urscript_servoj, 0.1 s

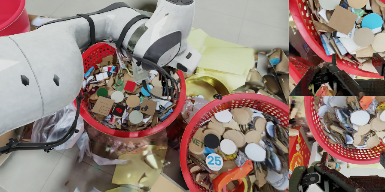R joints -6 -64 -6 -160 0 127 -11, 351 -363 407, 51 1 -86, 1 100 2, 88. L joints -17 5 -7 -111 0 115 35, 524 66 288, 0 1 -100, 88 47 0, 63. Camera 157 5 876, 46 17 -87, 33 -94 0
servoj([-0.1061, -1.1100, -0.0997, -2.7927, -0.0018, 2.2107, -0.1905]) # right
rq_move(0) # right
servoj([-0.3008, 0.0812, -0.1308, -1.9376, 0.0069, 2.0130, 0.6034]) # left
rq_move(71) # left

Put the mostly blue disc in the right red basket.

servoj([-0.2656, 0.1079, -0.1086, -1.9634, 0.0030, 2.0668, 0.7467]) # left
